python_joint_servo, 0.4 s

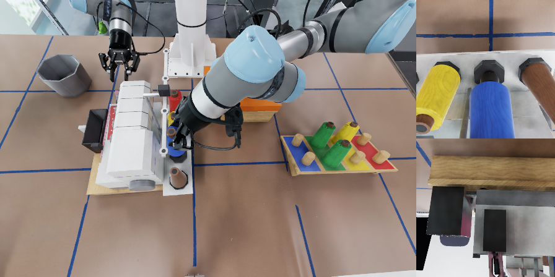R joints -8 -93 132 -115 11 298, 327 -264 215, 97 1 -26, -2 100 -5, 45. L joints -48 -149 -72 -119 -136 -165, 591 -56 273, -1 -50 -87, 100 -2 0, 49. Camera 801 6 705, -41 7 -91, 6 100 5
right.servo_j([-0.141, -1.620, 2.300, -2.003, 0.184, 5.200])
right.gripper.move(0.045)
left.servo_j([-0.836, -2.601, -1.257, -2.082, -2.366, -2.884])
left.gripper.move(0.049)

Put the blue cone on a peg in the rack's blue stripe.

left.servo_j([-0.876, -2.364, -1.531, -2.059, -2.347, -2.847])
left.gripper.move(0.009)
